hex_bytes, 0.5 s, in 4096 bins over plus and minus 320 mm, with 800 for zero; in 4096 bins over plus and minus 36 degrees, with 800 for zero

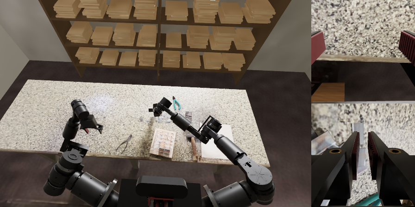R -3 1187 742, -7 83 55, -9 -56 82, 11. L -435 1098 484, -2 100 -3, 100 2 -3, 86. Camera 1249, 0 83 56, 100 0 0

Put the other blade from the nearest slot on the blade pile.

8966A471397988D9CEDF2800800800800800800000
